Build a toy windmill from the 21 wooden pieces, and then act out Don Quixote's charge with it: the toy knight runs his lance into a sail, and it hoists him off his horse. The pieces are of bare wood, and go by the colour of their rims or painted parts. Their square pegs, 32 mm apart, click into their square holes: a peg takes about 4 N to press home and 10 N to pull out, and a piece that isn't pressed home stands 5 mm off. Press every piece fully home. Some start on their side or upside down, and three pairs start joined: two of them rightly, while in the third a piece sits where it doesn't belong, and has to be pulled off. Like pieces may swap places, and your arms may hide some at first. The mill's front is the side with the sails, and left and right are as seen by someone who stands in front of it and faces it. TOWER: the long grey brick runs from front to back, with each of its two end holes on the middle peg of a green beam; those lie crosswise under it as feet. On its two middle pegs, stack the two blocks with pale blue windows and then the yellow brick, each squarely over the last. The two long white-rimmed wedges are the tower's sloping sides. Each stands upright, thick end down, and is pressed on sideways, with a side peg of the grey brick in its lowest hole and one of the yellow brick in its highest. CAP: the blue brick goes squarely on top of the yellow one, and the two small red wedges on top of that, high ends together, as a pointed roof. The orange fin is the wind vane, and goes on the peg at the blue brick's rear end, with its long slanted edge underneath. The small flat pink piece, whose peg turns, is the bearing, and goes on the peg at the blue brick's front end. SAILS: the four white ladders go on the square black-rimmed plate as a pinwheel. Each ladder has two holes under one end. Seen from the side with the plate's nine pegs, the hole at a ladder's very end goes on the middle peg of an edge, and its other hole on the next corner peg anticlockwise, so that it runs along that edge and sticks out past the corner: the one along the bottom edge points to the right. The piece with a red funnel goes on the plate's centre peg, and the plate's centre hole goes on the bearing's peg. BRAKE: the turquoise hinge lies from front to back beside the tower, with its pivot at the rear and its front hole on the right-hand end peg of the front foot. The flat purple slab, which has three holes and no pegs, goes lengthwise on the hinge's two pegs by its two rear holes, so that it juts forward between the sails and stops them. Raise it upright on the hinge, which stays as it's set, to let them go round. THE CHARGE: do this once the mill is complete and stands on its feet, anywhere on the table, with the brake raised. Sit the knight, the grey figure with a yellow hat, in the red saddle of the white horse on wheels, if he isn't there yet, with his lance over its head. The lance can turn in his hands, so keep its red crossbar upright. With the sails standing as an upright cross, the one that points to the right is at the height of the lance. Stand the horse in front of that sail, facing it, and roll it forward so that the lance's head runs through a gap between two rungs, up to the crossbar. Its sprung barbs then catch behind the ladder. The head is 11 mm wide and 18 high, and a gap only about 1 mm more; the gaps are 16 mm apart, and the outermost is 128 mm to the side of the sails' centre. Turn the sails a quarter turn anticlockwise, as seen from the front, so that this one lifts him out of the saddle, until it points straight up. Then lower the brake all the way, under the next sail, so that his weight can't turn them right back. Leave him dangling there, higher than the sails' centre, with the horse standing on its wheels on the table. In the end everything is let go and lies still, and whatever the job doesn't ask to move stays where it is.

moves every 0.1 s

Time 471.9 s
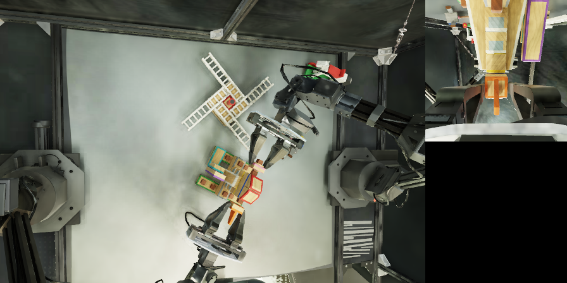C604 R557637232453503412588501453030 L546637211548502588588499452031

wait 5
L501499500501500500490
L501497499
L501497500
L501498501
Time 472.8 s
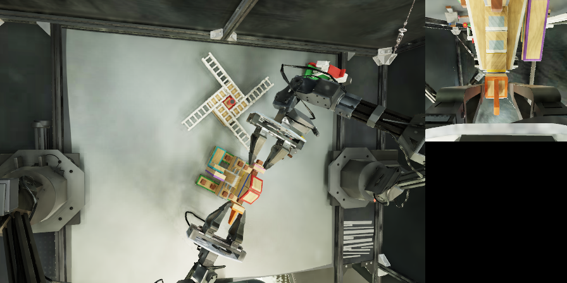C604 R557637232453503412588501453030 L547637211548501588588500452031

R499500499 L502498502
L502498502
R499501498 L502499502
R499501498 L501499501
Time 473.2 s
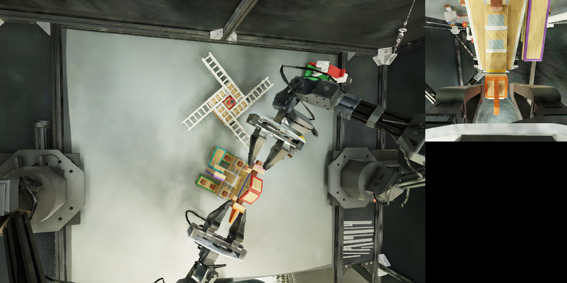C604 R557637231453503412588500453030 L547637212548501588588500452031

R499500498 L502499501
R499500498 L502499501500500499490
R500499498500499501490 L501499502
R501499498 L500500502
R500500498 L501500502
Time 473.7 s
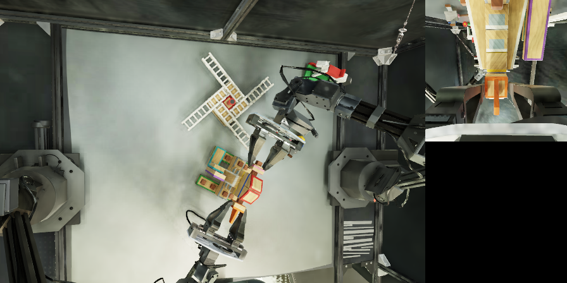C604 R557637231452503412588501452030 L547637212548501588588500452031

R500501498501498500490 L501501502
R499501499500499500490 L502500501
R498500499 L502499501
R498499500 L501499502
R499498500499500501490 L500498501501499499490
R500498499 L500499502
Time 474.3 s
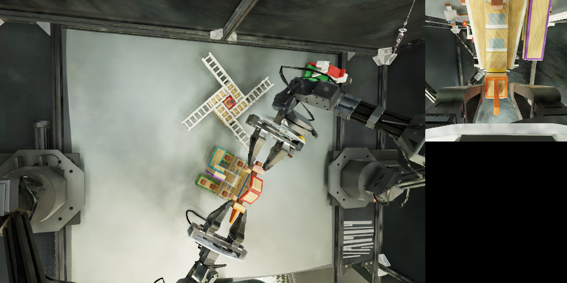C604 R557638231453503412588501453030 L547636212548500588588500452031

R501499499499499500490 L500501503500499500490
R499499497 L502502502
R497499495 L503502502
R495499494 L504502504
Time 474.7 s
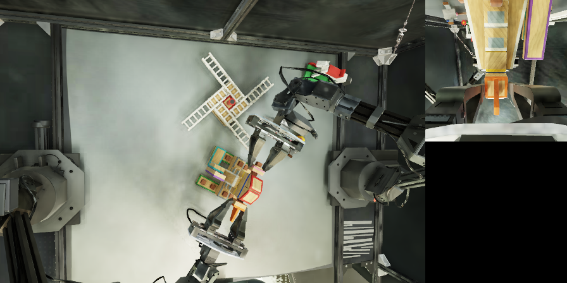C604 R557638231453503412588501453030 L547636213548500588588500452031

R495499492 L504502505
R496499493 L503502507
R497499490500498501490 L503502509499499500490
R497499489 L503501511499498500490
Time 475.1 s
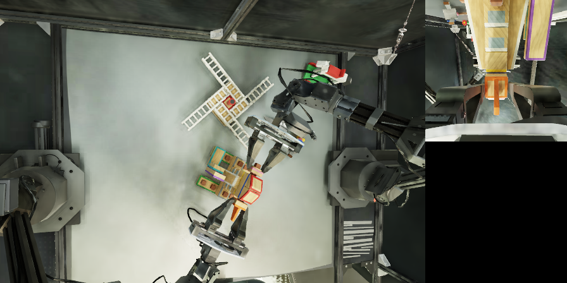C604 R556638230453503412588501453030 L548636213548500588588500452030

R497499487 L502502514500497500490
R498499486500497500490 L501502516500496500490
R498499485500496500490 L501502517500496500490
R497499484500495500490 L501503517500496500490
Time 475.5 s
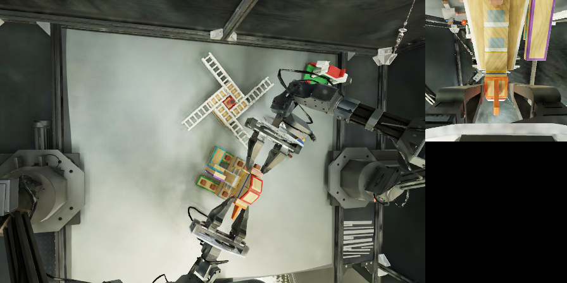C604 R556638229453503412588500453030 L548636214548500588588500452030

R497499481500495501490 L501502520500495500490
R497499480500495501490 L501503522500495500490
R497499478500494501490 L501502524499494500490
R497498476500493501490 L501503527500493500490
R500500500500500500490 L500500500500500500490
L500500500
R500501498 L500500502
R500501498 L500500503
R499500497 L500500503
R499500497 L500500503
R499500495 L501500506500499500490
R499499492500498500490 L501500509500498500490
R499500491 L501501510
R499500490500497500490 L501500513500497500490
R498500487500496500490 L501500516500496500490
R498500486500496500490 L501500517500496500490
R498500484500495500490 L501501519500495500490
R498500482500495500490 L501500522500494500490
R498500481500495500490 L501501524500494500490
R497500479500494500490 L501501526500494500490
R497500477500493500490 L501501530500493500490
R497500475500493500490 L501501530500493500490
R498500474500493500490 L500501532500492500490
R498500472500492500490 L501501535500491500490
R497500471500492500490 L501501537500491500490
R497500468500491500490 L500501539500490500490
R497500466500491500490 L500501542500490500490
R497500465500490500490 L501501543500490500490
R500500500500500500490 L500500500500500500490
hold
R500500497 L500500504
R500500497 L500500504
R500500498 L500501503
R500500498 L500500503
R501500499 L499500502
R501500500 L498500501
R502499501 L498500500
R502499501 L498501500
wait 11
R500500501500500500520
R500499501500500500520
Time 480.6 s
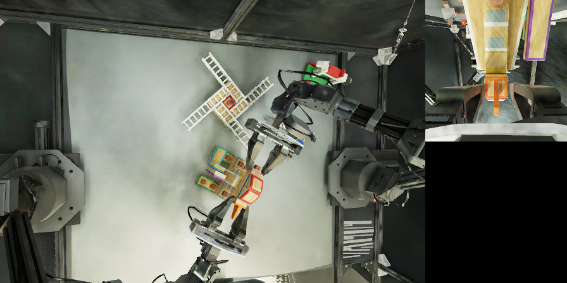C604 R556638228454503411589500454040 L548636214547500588588500453031

R500500501500500500517
R498501502
R498501503 L501500498
R498500502
